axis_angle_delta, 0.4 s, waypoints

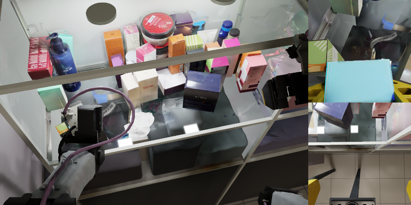R 194 -274 313, 48 -1 -88, -2 -100 0, 94. L 332 213 77, 68 21 -70, 30 -95 0, 49. Camera -101 97 820, 55 -12 -83, -22 -98 0

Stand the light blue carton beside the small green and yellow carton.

right position: 0.0 0.0 0.0
left position: 0.0 0.0 0.1; rotation: 0.59 -0.60 0.54 0.2; gripper: 6.7
